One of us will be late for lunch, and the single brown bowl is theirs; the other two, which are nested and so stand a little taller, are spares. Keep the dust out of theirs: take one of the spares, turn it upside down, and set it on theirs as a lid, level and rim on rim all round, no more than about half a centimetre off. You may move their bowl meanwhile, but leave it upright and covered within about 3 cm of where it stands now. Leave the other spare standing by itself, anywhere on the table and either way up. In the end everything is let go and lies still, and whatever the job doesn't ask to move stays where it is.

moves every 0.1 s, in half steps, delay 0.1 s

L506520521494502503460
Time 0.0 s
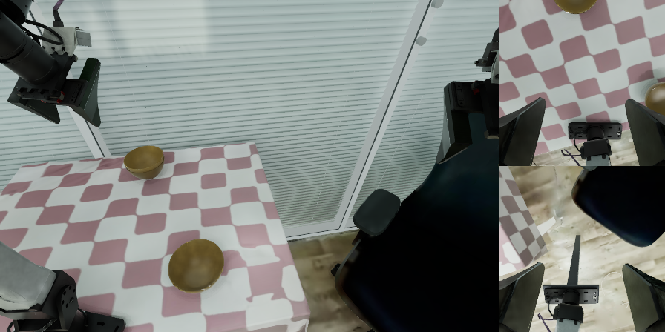C541 R587568326509588546598500482087 L411567356509587548599499483087

L512542541489504507460
L512544545489504509460
L518552552489506511483
L518554552489504513490
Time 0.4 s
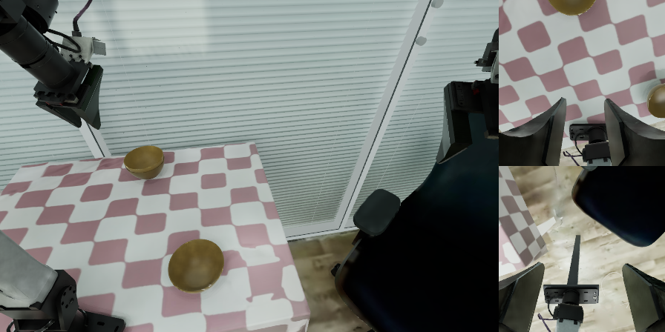C541 R587568326509588546598500482087 L413572361509590543598499480037

L519560558489504515500
L521570560487504515500
L521570558486504517500
L521568556486504517500
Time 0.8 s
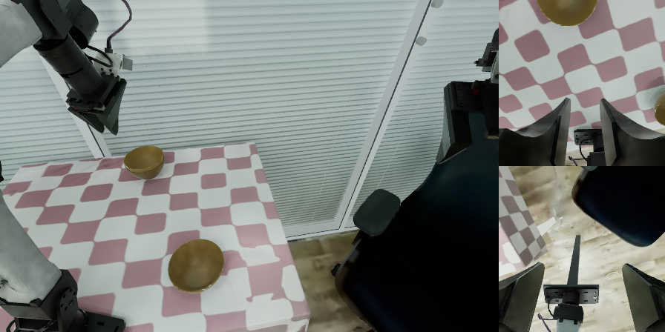C541 R587568326509588546598500482087 L417582369506593535597503476032

L521568554488506517500
L523564556490506517500
L523556558494506518500
L525556556494508520500
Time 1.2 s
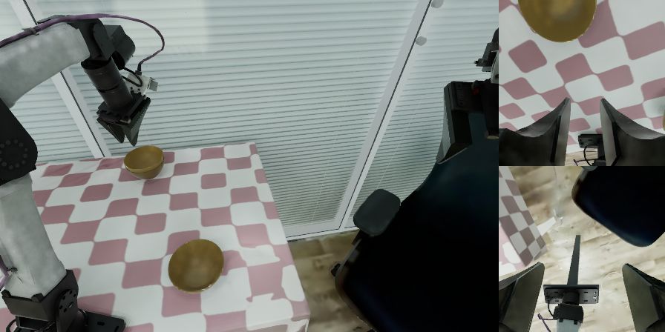C541 R587568326509588546598500482087 L421596377500597525595508470032

L524554552494508520500
L520550544494506518500
L515538535497504516500
L508530527499504512500
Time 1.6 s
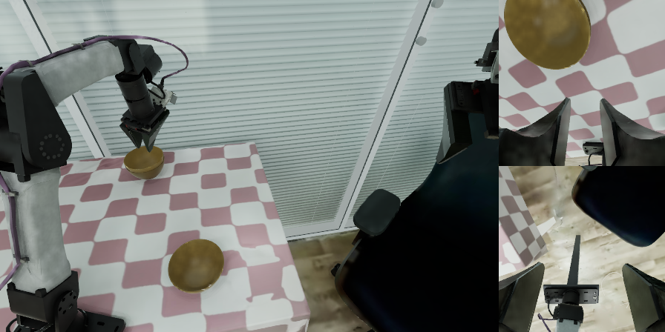C541 R587568326509588546598500482087 L426606384494598520593513466032

L504524520499502510500
L502522518499502510500
L503522516499502510500
L505518514499504508500
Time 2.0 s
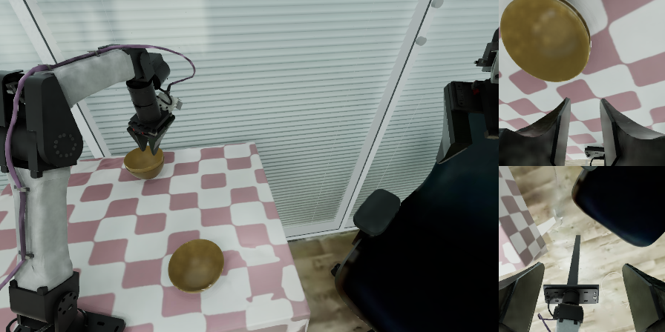C541 R587568326509588546598500482087 L426611387491598519592515465032

L505514512499504508500
L505514510499504506500
L503516510499504508500
L503516510499504508500
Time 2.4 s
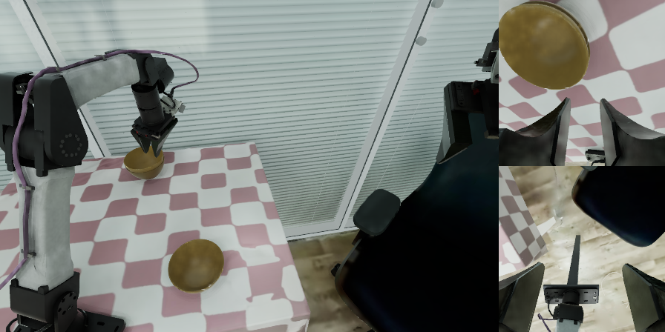C541 R587568326509588546598500482087 L427614388490598519592516464032

L501512506497502508500
L502510502497502506500
L500504500497502506500
L500500500499502506500
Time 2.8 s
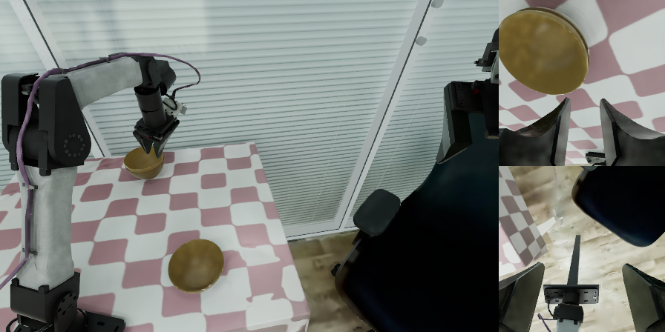C541 R587568326509588546598500482087 L427615389490598519592517464032

L500500500497502506500
L500500500497502506500
hold
hold
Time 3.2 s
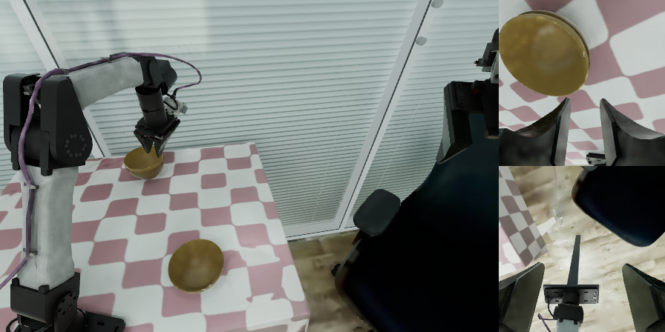C541 R587568326509588546598500482087 L427615390489597520591518464032

L498500496
L497500494
L499500494
L499500492
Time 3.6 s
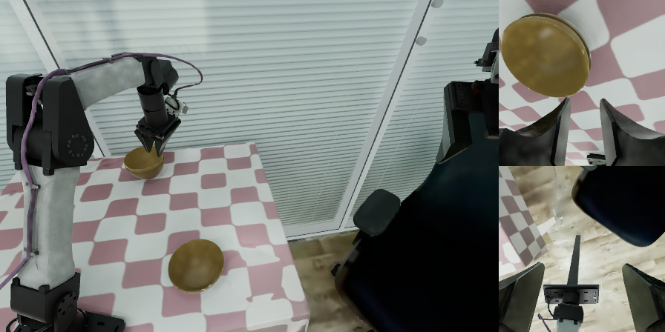C541 R587568326509588546598500482087 L427615390488597520591519463032

L499500494
L500500496
hold
hold
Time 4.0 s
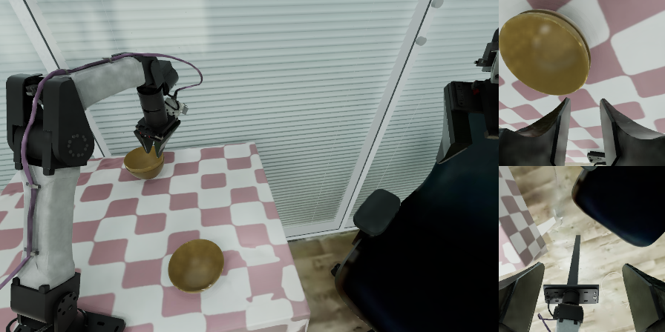C541 R587568326509588546598500482087 L427615390488597519591519463032

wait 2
L497518510
L495532516
L494540518
L494542518
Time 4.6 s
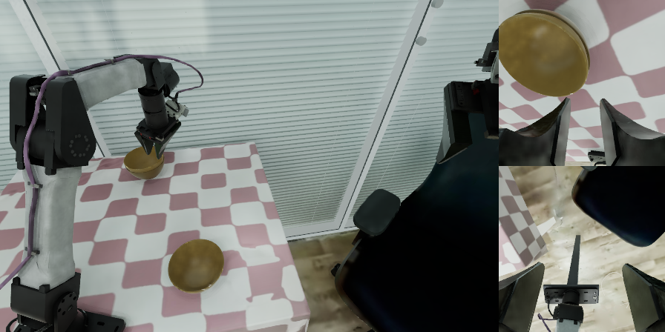C541 R587568326509588546598500482087 L427617390487598517591519462032

L494540518
L493540513
L493538511
L493536509
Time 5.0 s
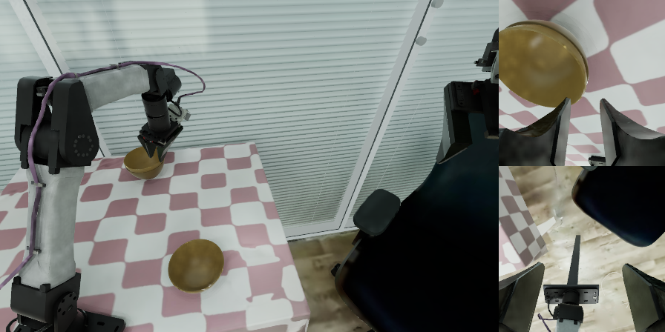C541 R587568326509588546598500482087 L427621391487598517590519461032

L493534511
L493534509
L493534507
L491528507
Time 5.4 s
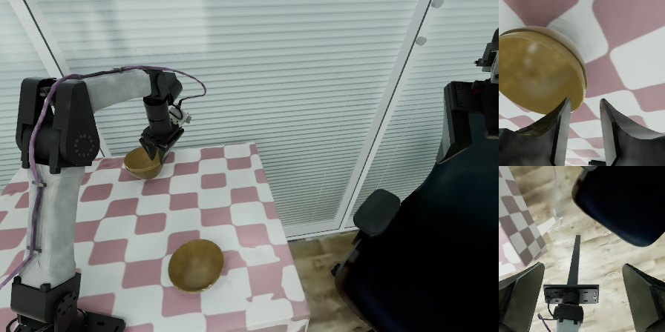C541 R587568326509588546598500482087 L428624391487598518590519461032

L491522507
L492518505
L492518505
L492518503
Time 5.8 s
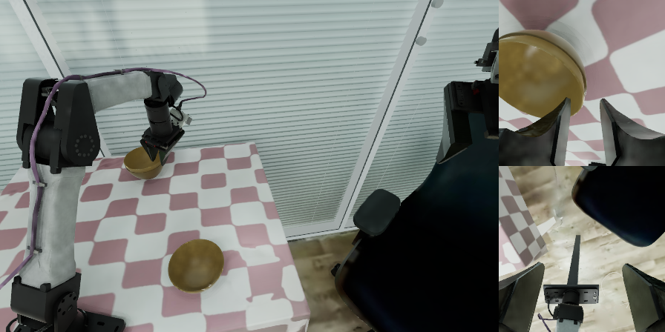C541 R587568326509588546598500482087 L428625392487598518590519461032

L492518503
L492514503
L493506505
L496502504
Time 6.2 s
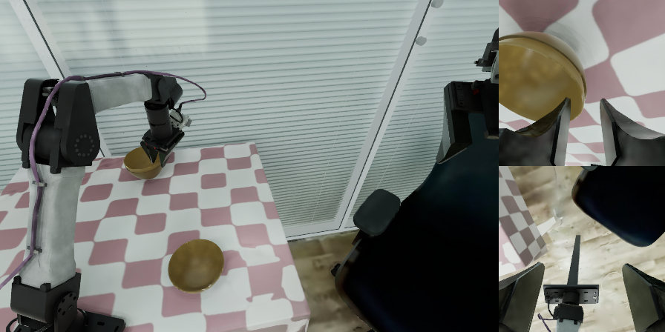C541 R587568326509588546598500482087 L427627392487598518590519462032

hold
hold
hold
hold
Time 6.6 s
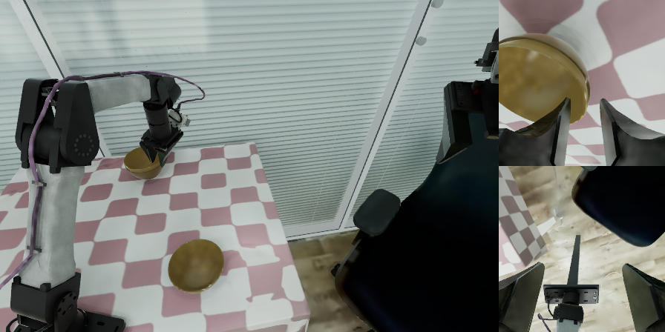C541 R587568326509588546598500482087 L426627392487597519591519462032

hold
L502500498500500500468
L502500498500500500468
L500500498500500500486
hold
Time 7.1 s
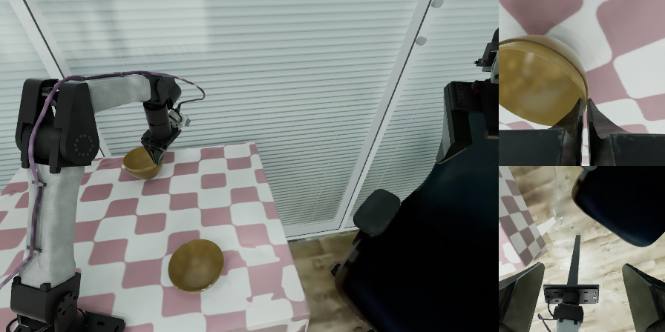C541 R587568326509588546598500482087 L426627392487597519591519462003

hold
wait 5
R472506502507494495500 L500476498
R442510503511490491500 L500452498
R440506503513490491500 L502446500
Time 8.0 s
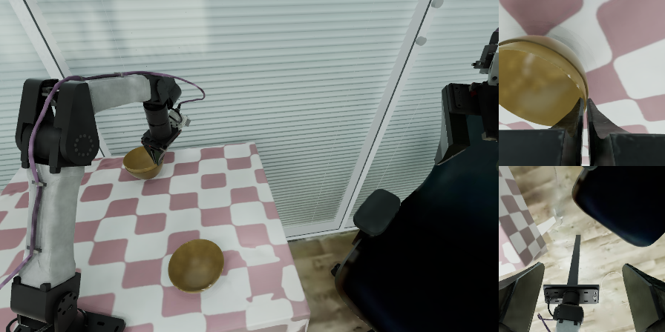C541 R585570326508589546599499484087 L426627392487597519591519462003

R437492507523494488500 L504422500502498496498
R441492511527496486500 L506410497503496492498
R431500512527496486500 L507402491501496490498
R428498516531496487500 L514414479500492480498
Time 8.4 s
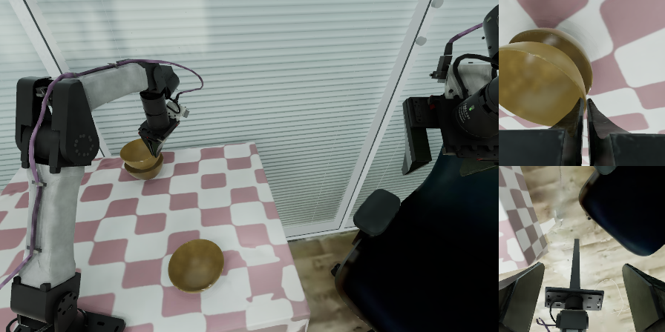C541 R572572325507586551600495494087 L427618393488597520591519463003

R430496520533500489500 L519430466498488472498
R432494520535500491500 L522440458497486468498
R432492522537500493500 L526432460501484462498
R432494522537502495500 L530426458506484460498
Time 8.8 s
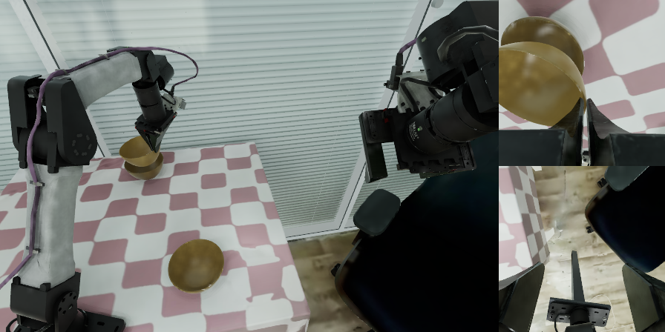C541 R557576326506580560599490504087 L429613391497598517594509466003

R432492522538502497500 L532428459508484459498
R430490524538502501500 L534432461508484459498
R430488524540502506500 L537434469508484457498
R427486526539502507500 L538434475510484457498
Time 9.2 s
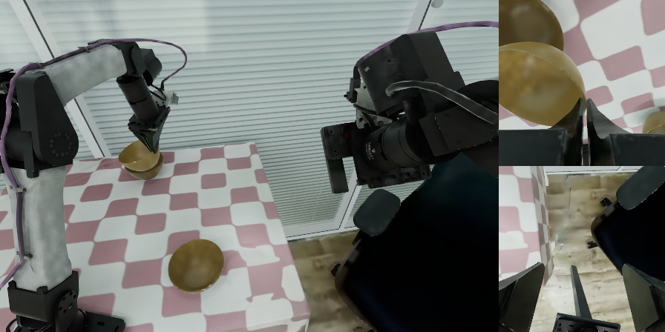C541 R544579326503572569599486510087 L432608383511598515596493474003

R426484524539502509500 L540434479510486455498
R423482525541502512500 L542432480512486455498
R423484525539502513500 L542430482512488455498
R421484525539502517500 L542430480512488455498
